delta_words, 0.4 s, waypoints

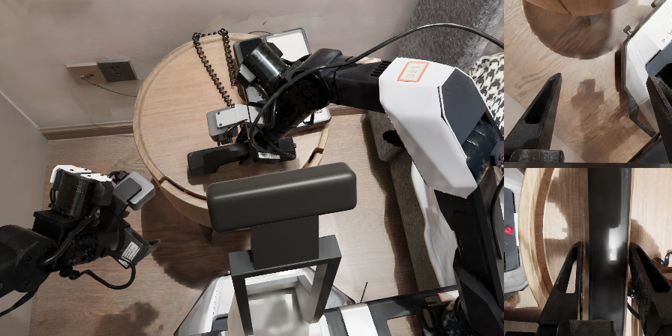R -17 663 303, -48 87 -7, -17 -1 99, 36. L -190 664 158, 27 90 34, 77 1 -63, 71. Camera 1307, 0 93 37, 100 0 0

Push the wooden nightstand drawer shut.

R down 33 near 9 tipnear 1 tipright 1 close 36 L down 2 tipnear 1 open 1
